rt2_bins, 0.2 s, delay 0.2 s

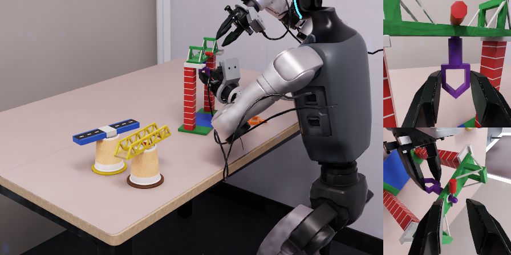R 311 -46 244, 32 66 -68, 25 63 73, 25. L 340 -16 150, 93 -28 24, -29 -96 0, 31. Camera -489 1169 564, 55 -75 -37, -80 -60 1

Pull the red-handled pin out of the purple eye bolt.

0 130 132 124 127 129 126 179 128 128 128 128 129 128 193
